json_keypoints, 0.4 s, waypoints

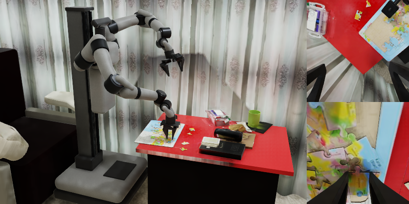R 441 -83 19, -1 -1 -100, 100 8 -1, 28. L 398 137 341, 31 -2 -95, -67 -71 -21, 89. Camera 914 -1656 830, -32 88 -34, 94 34 0
{"right": {"points": [441.9, -81.2, 138.5, 416.9, -84.7, 18.8, 464.6, -80.8, 18.3]}, "left": {"points": [360.7, 139.3, 454.7, 361.7, 98.5, 329.4, 434.7, 176.5, 352.1]}}

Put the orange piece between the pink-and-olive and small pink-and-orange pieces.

{"right": {"points": [442.8, -81.4, 138.5, 422.4, -84.6, 18.8, 459.1, -81.0, 18.2]}}
